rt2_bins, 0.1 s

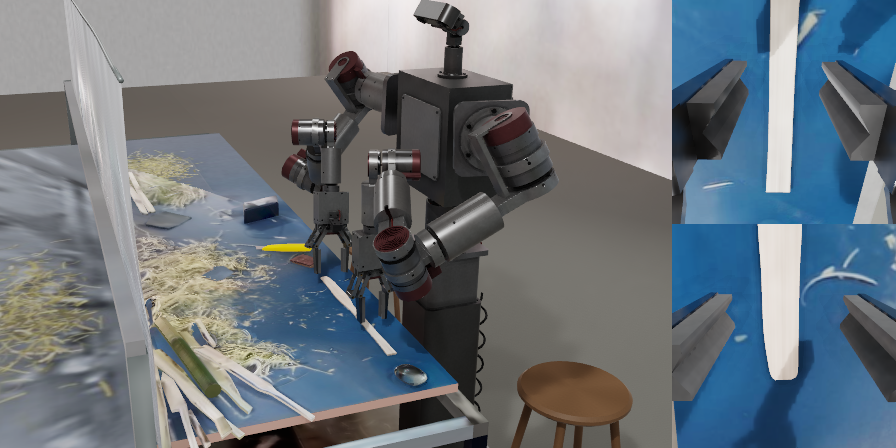R 233 -63 42, 9 25 -96, 100 -1 10, 60. L 230 204 42, -1 0 -100, -100 -3 0, 41. Camera 851 1678 841, -32 -88 -34, -94 34 0

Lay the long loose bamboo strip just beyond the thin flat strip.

0 129 129 131 130 127 128 0 129 127 132 128 127 128 127
